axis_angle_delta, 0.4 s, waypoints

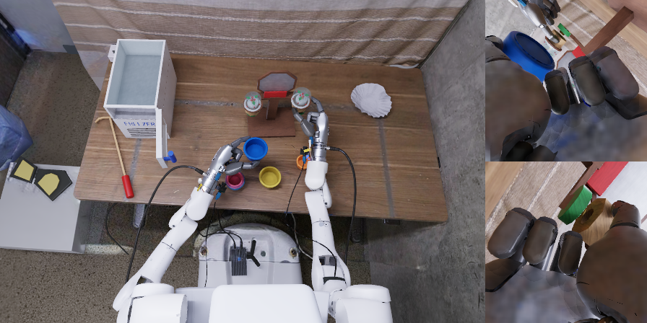R 687 -163 207, 70 71 0, -71 70 5, 53, tips -54 -134 234, -56 -199 235, -22 -142 136, 2 -144 130, 17 -149 127. L 491 2 212, 14 -98 -16, 99 14 0, 64, tips -79 134 216, -81 212 217, -40 149 120, -16 154 117, 1 158 112. Camera 50 49 1221, 38 0 -93, 2 -100 1

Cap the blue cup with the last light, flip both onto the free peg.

right position: -0.1 -0.1 -0.7; rotation: 0.30 0.90 -0.33 0.2; gripper: 3.6; thumb: 0.0 0.0 0.0; index: 0.0 0.0 0.0; middle: 0.0 0.0 0.0; little: 0.0 0.0 0.0
left gripper: 4.7; thumb: 0.0 0.0 0.0; index: 0.0 0.0 0.0; little: 0.0 0.0 0.0
